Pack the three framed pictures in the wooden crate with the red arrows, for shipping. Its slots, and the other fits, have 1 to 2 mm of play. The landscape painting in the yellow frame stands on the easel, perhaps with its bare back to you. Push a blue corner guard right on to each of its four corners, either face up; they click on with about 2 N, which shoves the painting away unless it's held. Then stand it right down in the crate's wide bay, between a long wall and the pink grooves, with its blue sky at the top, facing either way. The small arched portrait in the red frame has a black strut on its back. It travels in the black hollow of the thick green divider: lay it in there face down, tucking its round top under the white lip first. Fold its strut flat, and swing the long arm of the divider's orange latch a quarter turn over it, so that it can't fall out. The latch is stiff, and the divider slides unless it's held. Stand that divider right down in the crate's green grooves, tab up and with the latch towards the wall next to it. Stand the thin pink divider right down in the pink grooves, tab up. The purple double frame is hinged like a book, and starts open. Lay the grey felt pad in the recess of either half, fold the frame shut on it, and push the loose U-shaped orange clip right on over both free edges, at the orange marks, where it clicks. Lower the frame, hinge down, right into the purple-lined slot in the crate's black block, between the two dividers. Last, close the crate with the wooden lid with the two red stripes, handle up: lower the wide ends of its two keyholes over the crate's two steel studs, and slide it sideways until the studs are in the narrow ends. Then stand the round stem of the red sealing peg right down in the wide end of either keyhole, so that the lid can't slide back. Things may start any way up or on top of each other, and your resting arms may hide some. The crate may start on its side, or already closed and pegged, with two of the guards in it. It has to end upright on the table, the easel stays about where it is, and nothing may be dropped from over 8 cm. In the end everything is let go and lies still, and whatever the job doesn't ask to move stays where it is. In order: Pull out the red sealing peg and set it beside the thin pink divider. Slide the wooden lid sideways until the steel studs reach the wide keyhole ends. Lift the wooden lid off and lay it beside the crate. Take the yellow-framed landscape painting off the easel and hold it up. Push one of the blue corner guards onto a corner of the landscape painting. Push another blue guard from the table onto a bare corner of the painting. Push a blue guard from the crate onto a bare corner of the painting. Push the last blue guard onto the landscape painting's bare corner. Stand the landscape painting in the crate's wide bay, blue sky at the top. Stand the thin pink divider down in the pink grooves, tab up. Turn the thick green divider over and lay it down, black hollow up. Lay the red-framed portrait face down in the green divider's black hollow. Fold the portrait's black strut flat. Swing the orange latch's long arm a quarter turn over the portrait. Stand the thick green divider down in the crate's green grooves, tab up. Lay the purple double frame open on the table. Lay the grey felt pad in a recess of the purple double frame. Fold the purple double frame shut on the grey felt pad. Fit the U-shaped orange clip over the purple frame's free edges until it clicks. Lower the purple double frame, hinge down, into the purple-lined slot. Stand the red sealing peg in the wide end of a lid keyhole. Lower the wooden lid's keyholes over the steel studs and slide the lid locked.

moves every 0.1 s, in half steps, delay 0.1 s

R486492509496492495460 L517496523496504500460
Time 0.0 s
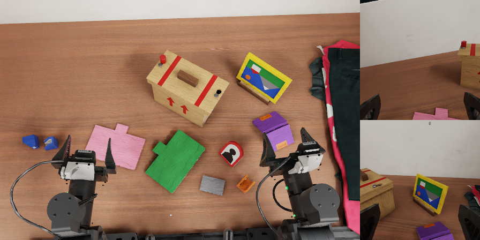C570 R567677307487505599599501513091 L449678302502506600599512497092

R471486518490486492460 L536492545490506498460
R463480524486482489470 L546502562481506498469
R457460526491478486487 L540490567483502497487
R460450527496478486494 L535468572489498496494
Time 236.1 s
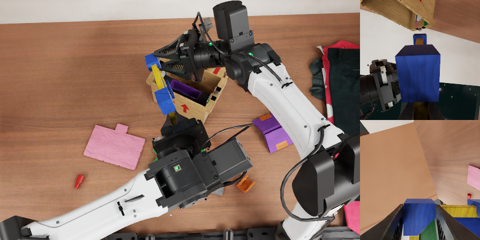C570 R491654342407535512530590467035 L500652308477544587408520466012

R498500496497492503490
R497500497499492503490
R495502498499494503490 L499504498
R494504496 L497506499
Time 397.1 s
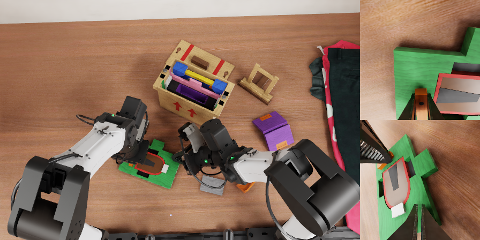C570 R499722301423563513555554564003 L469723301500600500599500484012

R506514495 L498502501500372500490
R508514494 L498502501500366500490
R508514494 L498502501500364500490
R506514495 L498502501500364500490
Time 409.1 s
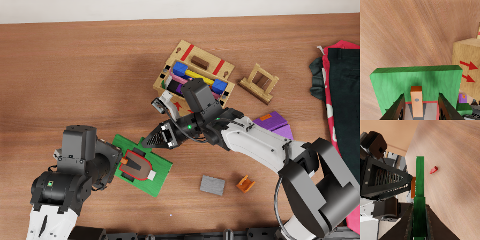C570 R481688301410536475522587544012 L464690295522586547541449575036

R497496499 L494472487
R499496498 L493464485503502501500
R500476513504502505490 L491456485
R501458526510504508490 L490452483504504500500
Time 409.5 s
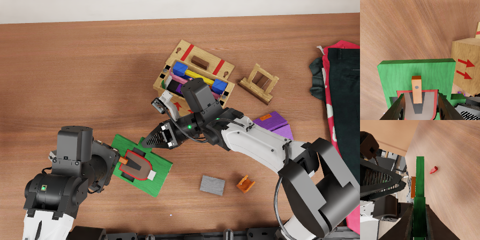C570 R481688301410536475522587545012 L463685291521587545541450577036

R510450535517504503490 L494456492
R516446539522504496490 L499462503502504499500
R524436546537504489490 L503474501
R531430556551504487490 L502480495497504497500
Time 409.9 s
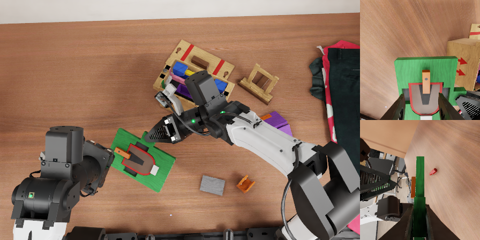C570 R484683304411539478526585545012 L462679290520586547541449576036

R523442553549502493490 L501492493
R526444556553502491490 L504494498
R532448556552502485490 L504496500
R524460548543502489490 L504498500
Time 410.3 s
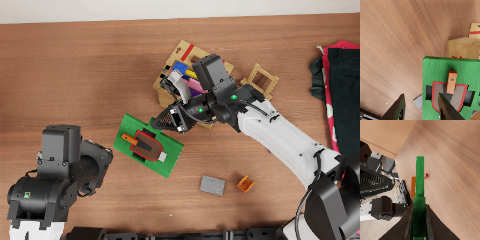C570 R489674310414549486532574559012 L461677289521587545541450576036

R526450556550502488490 L504498500
R535452557549502482490
R543448564554504479490
R546444571561504479490
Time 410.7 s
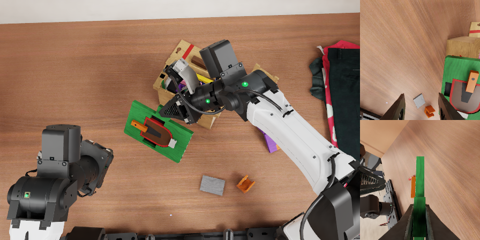C570 R494668316418557497538558572012 L462677289522587545541450576036

R548448570560504477490
R548452570559504475490
R551456571558504473490
R549460568556504474490
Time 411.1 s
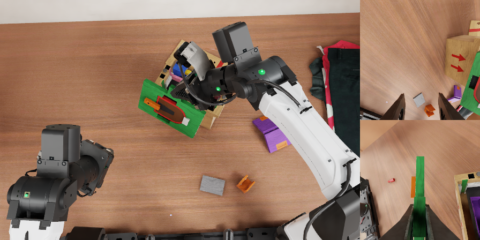C570 R501660326424564514544533583012 L462677289522586545542450576036

R538470553544504480490
R532490545536502479490
R527504540535502480490
R526510541532502479490
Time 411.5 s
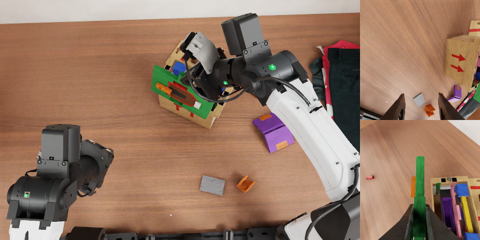C570 R506658332431567527547512588012 L462677289522586545542450576036

R523510531523502483490
R519524522513502485490
R513528518510502489490
R512532516507502490490
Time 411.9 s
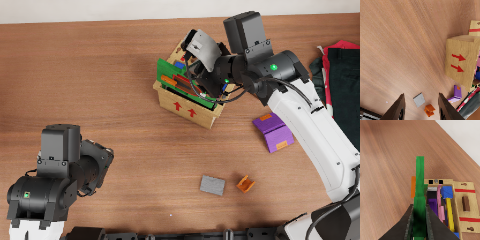C570 R508657336434567534546500589012 L462677289522586545542450576036

R511534515505504491490
R511532515506504493490
R510532513505504491490
R511526510505504491490
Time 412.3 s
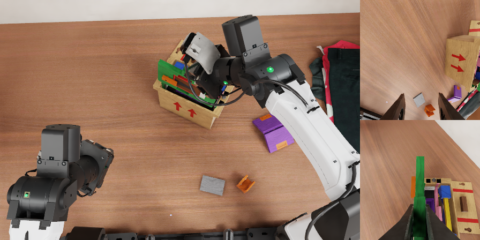C570 R508661337435567535546497589012 L462677289522586545542450576036

R510518511504504494490
R509514509504504494490
R508512507502502495490
R508512507502502495490
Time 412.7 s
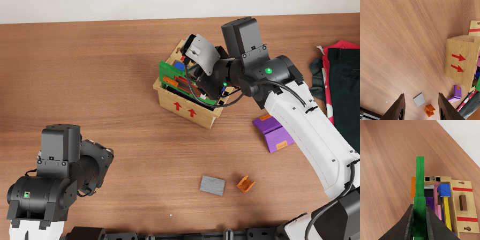C570 R509662337436568536546496589012 L462677289522586545542450576036

R508510507503502497490
R508510507
R507508506
R503504503
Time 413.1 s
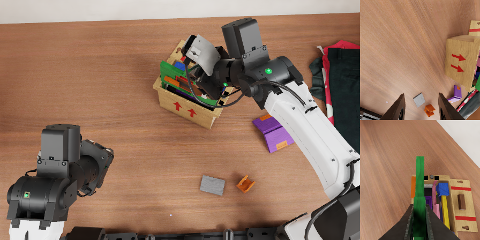C570 R509663338437568537546495588012 L462677289522586545542450576036

hold
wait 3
R498506501499498498490
R496512502
R497516503498496496490
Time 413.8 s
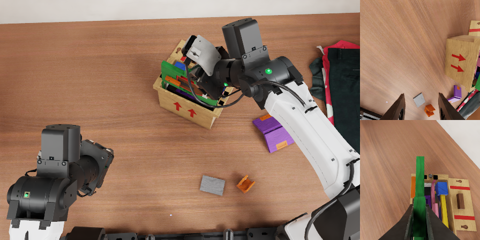C570 R510664338438569537546494588012 L462677289522586545542450576036

R495522504497496497490
R495528504494496496490
R494536507491498495490
R493542508489498496490
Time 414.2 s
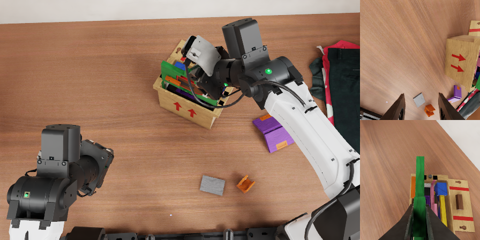C570 R510664338438569538545493589012 L462677289522586545542450576036

R493550510487498495490
R493552510487498495490
R493552510487498495490
R493550508487500495490
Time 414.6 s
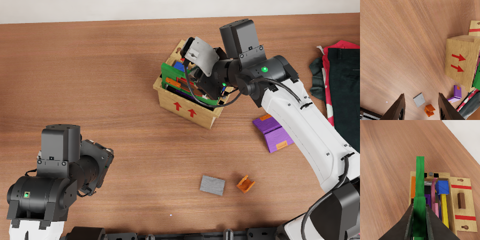C570 R509667339439570536545494589012 L462677289522586545542450576036

R492550506487500495490
R492550506487500495490
R494552505487500495490
R494554505487500495490
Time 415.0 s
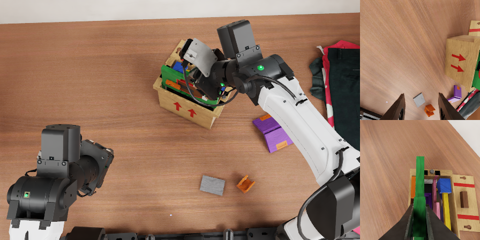C570 R509670340439572534545496589012 L462677289522586545542450576036

R494554505487500495490
R495548504487500495490
R495546504487500495490
R495548504487500495490
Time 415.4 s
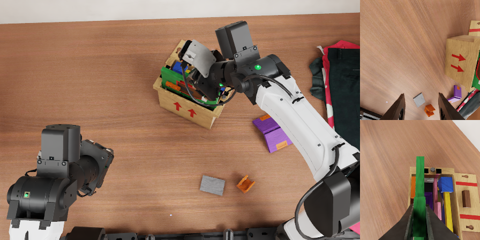C570 R509672340440573533545497589012 L462677289522586545542450576036

R495540504489500496490
R497532503489500496490
R497534503489500496490
R497534503489500496490
R497532503489500496490
R497534503489500496490
R495532504489500496490
R497532503489500496490
R497532503492500497490
R496530502492500497490
R498530501492500497490
R498528501492500497490
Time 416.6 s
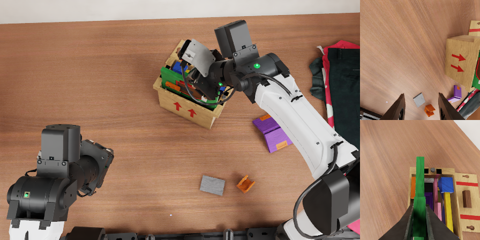C570 R509673341440573532545498589012 L462677289522586545542450576036

R498530501492500497490
R498530501494500496490
R498530501494500496490
R498530501494500496490
R498530501494500496490
R498530501494500496490
R498530501494500496490
R499514498497500497490
R503498497500500500490
R502494495
R501490493503500501490
R501490493
R501490493
R501494493
R500500496500500500490
R500500496
R500498496
R500498496
R500498496
R500498496
R500498496
R500498496
R500498496
R500498496
R500498496
R500500496
R500500496
R500500496
R501492493
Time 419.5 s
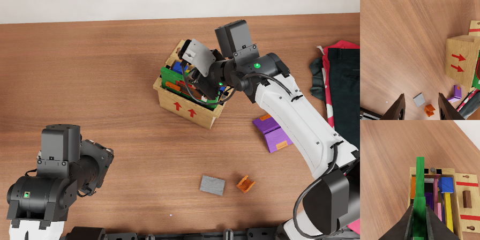C570 R509673341440573532545498589012 L462677289522586545542450576036

R501484493503500501490
R502478490
R501474488503500503490
R501474488
R502474490
R502480495
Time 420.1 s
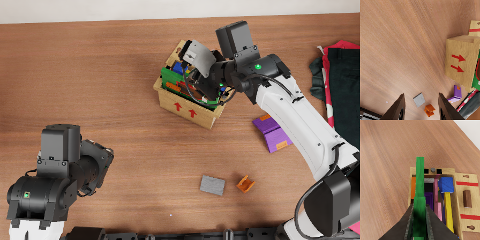C570 R509672340440573532545498590012 L462677289522586545542450576036

R501486497501500502490
R499490498
R497490499
R497490499
R499490498
R499490498
R497490499
R497490499
R499490498
R499490498
R497490499
R497490499
R497490499
R498490501
R500490500
R500490500
R498490501
R498490501
R499500503500500500490
R500510504499500498490
R499518507497500497490
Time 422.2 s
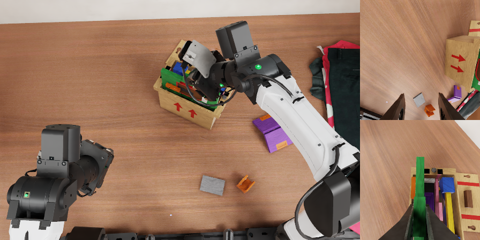C570 R509672340439573531544498590012 L462677289522586545542450576036

R497524508
R497528508494500496490
R497536508491500495490
R495536509494500496490
R496540511493500494490
R496544511491500495490
R496540511491500495490
R496536511494500496490
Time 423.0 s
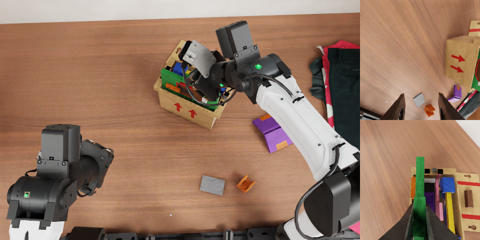C570 R509673339439573531544499590012 L462677289522586545542450576036

R496534511494500496490
R495534509494500496490
R496534511494500496490
R496534511494500496490
R496534511494500496490
R495534509494500496490
R497530508494500496490
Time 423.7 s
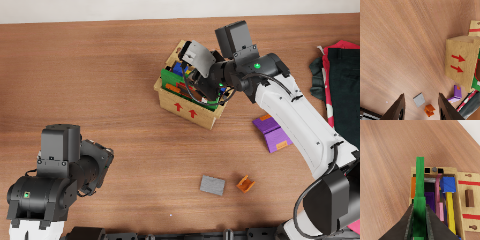C570 R509674340440574530544500590012 L462677289522586545542450576036

R498520505
R499508503
hold
hold
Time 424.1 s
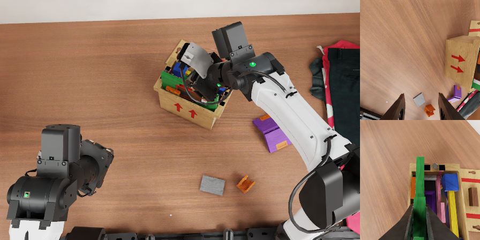C570 R508677340441575528544501590012 L462677289522586545542450576036

hold
R502508499
R502518499
R503532497
R503544497
R504558494
R505568491
R508574488502498499490
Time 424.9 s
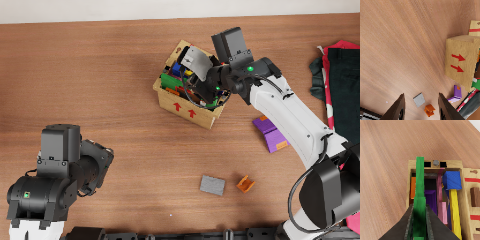C570 R508682341440575529545501589012 L462677289522586545542450576036

R508572488
R509556487
R508546490501498497490
R508544490
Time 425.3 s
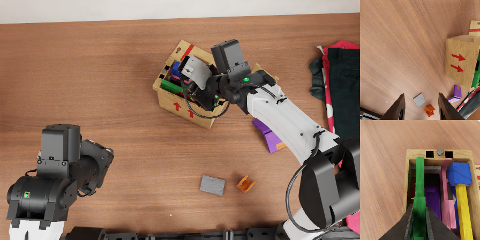C570 R508690340439573530545500589012 L462677289522586545542450576036

R508544490502498499490
R508536490
R508534490
R507532492
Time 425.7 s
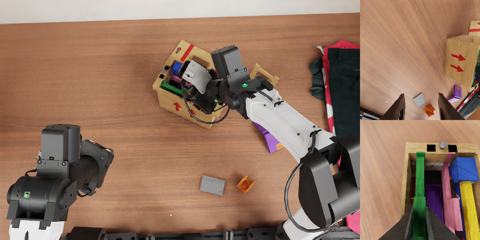C570 R508694340439573531545499589012 L462677289522586545542450576036

R507532492
R508532490
R508530490
R507526492
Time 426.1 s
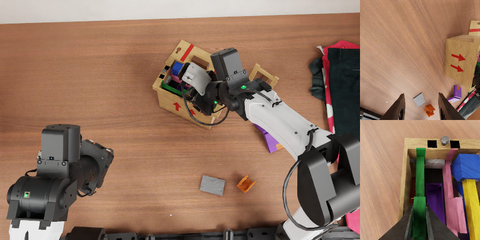C570 R508696340439572532545499589012 L462677289522586545542450576036

R507524492
R507524492
R507524492
R507524492
R507522492
R506522493
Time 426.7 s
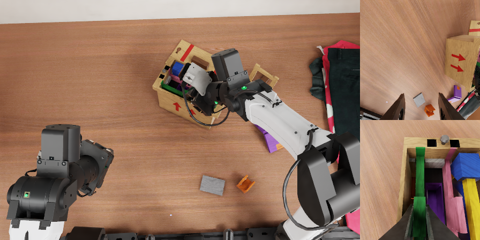C570 R508696340438572532545499589012 L462677289522586545542450576036

R506522493
R506522493
R506522493
R506522493
R506522493
R505522491
R506522493
R506522493
R505520491
R499500503501500497490
R493480514505500502490
R493484514
R495490513504498500490
R494492511
R495494513
R495494513
R494494511
R494480511506498499514
R495466513510498502507
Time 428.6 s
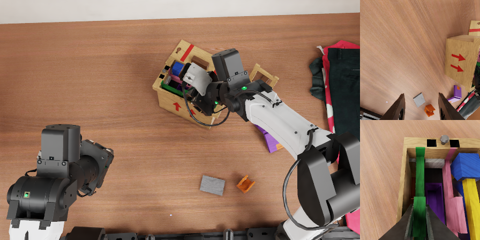C570 R508696340438572532545499589012 L462677289522586545542450576036

R496454511510498502500
R495442503506500504500
R499420503506500504500
R503400501508502503500
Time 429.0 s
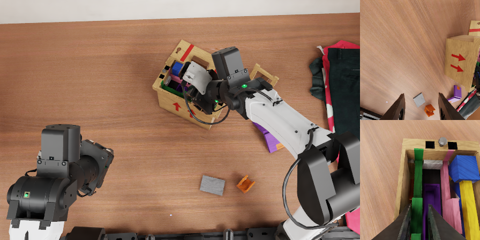C570 R509695341439573531544499590018 L462677289522586545542450576036

R525392497506508499500
R546388494505514497500
R568408495503522492540
R584432496499528487540
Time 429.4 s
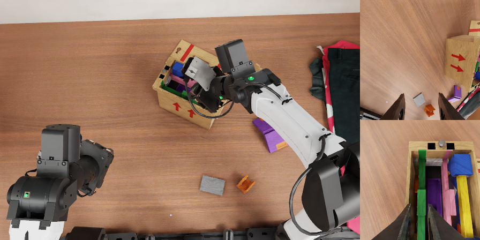C570 R514686338443577528547502588039 L462677289522586545542450576036

R576450498499526487540
R574466494497528488534
R579472490496528486522
R580478483493528485506
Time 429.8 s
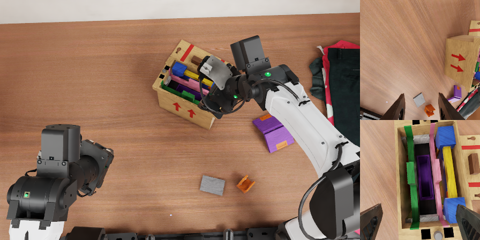C570 R524687336452583527555504584088 L462677289522586545542450576036

R584488477490530483500
R586500471487530482500
R585506469487530482500
R589508468486530480500
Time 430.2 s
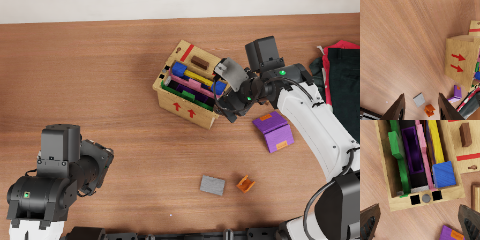C570 R537689332464590524566506575091 L462677289522586545542450576036

R590508465486530480500
R582504468489528481500
R582508468487528482500
R584514468486530480500
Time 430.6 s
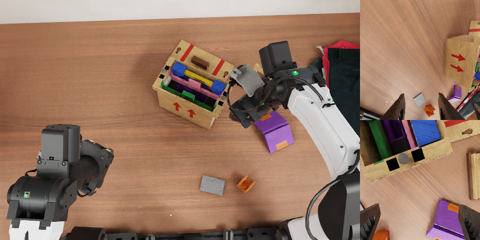C570 R548693329474595519573506568091 L462677289522586545542450576036

R585520465484530481500
R584524463484528479500
R586528462483528477500
R585532461481528478500
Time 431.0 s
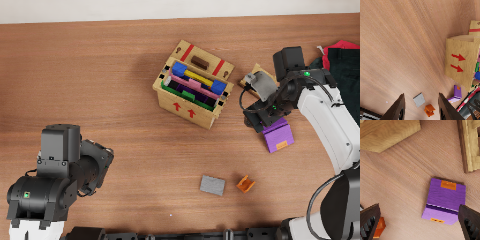C570 R560697325485598513581505558091 L462677289522586545542450576036

R563522469485520483500
R555526470486518484500
R551530472489518485500
R552534469487518486500
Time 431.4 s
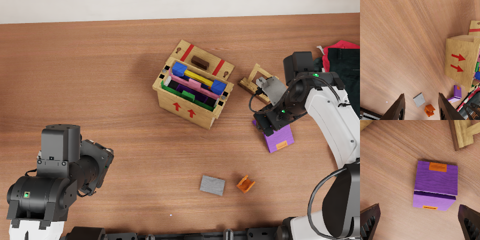C570 R569701322492599508586502551091 L462677289522586545542450576036

R548528476490516487500
R540522482492514488500
R532516483495512489500
R526516484496512491500
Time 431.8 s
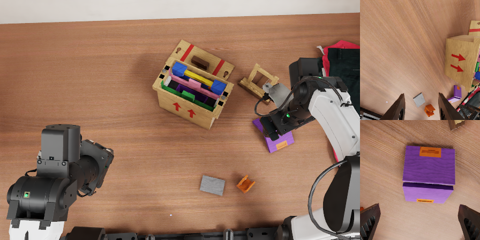C570 R574706319497600504589501546091 L462677289522586545542450576036

R522516485495510494500
R520516486495510494500
R517518485495510494500
R517516485495510494500
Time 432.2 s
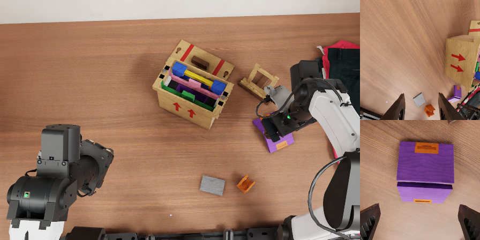C570 R576709319498600503590501544091 L462677289522586545542450576036

R516512486496510495500
R516508486497508495500
R512502488497508495500
R512500488497508495500
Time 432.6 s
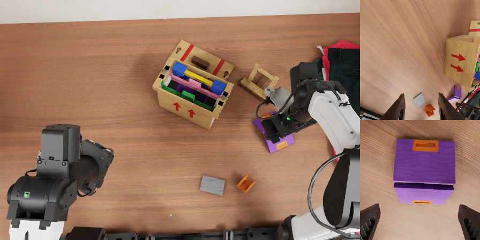C570 R577711318498600502590501544091 L462677289522586545542450576036

R510498489498508496500
R510498489498508496500
R509498491498506496500
R506496495
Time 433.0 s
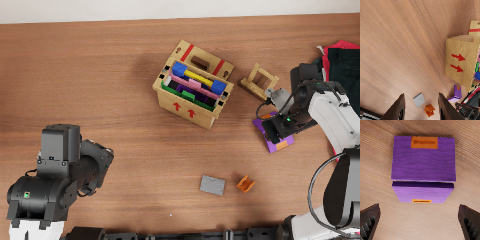C570 R577711317499600501591500542091 L462677289522586545542450576036

R505496496
R503496497
R501494497
R500494500
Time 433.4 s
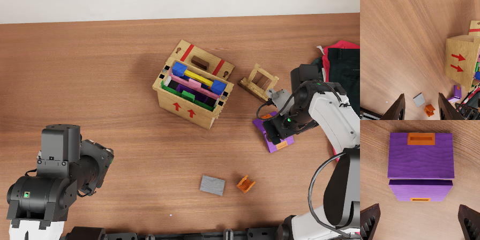C570 R578711317501600500591499541091 L462677289522586545542450576036

R499494503
R499494503
R498496501
hold
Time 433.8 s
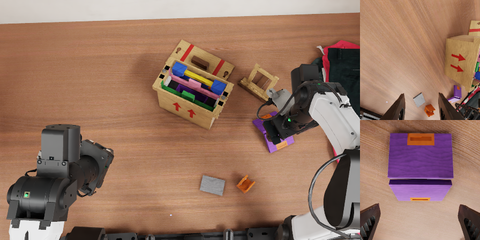C570 R578711317501600501591499541091 L462677289522586545542450576036

hold
hold
hold
R502514499
R502526499
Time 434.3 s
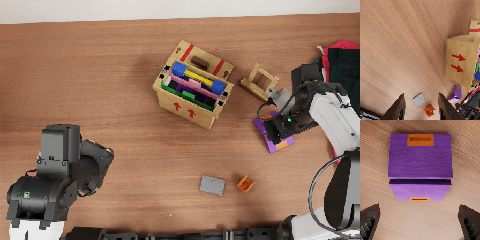C570 R578711317501600501591499541091 L462677289522586545542450576036

R503538497497498499500
R504540498
R504542498
R503538497494500501500
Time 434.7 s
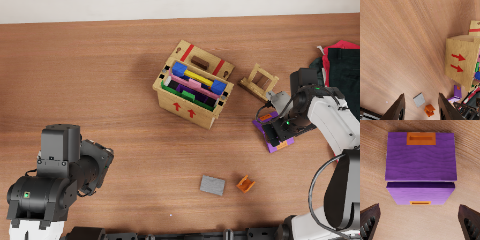C570 R578714317501600503591498541091 L462677289522586545542450576036

R503536497492500502500
R503534497494500501500
R501536497494498501500
R500536496493498499500
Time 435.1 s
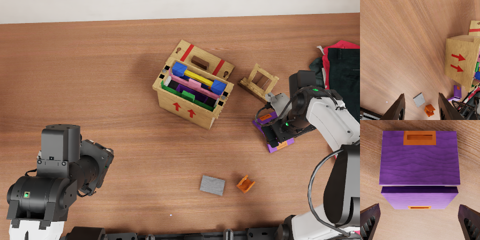C570 R579717317501600502592498540091 L462677289522586545542450576036

R501536497494498501500
R501534497
R500528496494500501500
R502522495494500501500
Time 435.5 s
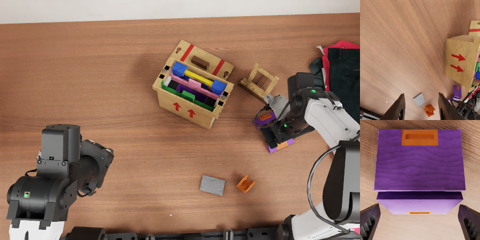C570 R579719317501600502592499540091 L462677289522586545542450576036

R501520497
R501520497
R501520497
R501516497
